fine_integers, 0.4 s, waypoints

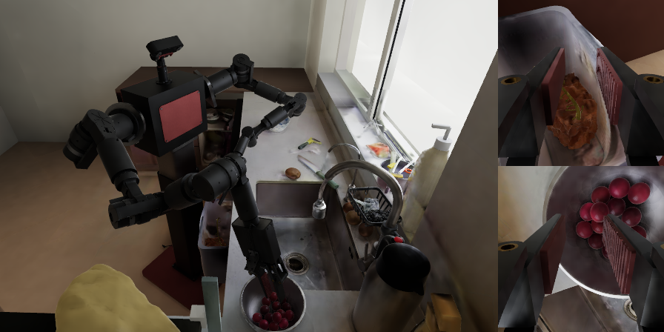R 732 -422 129, 34 -2 -94, -94 0 -34, 31. L 267 -95 -23, 14 -86 -50, -99 -17 1, 26. Camera 929 -826 824, -46 68 -57, 83 56 0
73197,-42237,12944,-20397,20403,-3809,3092,26687,-9540,-2262,17346,-14601,9987,2616

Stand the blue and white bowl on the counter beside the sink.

73202,-42233,12956,-20390,20403,-3812,3364,26609,-9597,-1699,17355,-14599,10000,3408
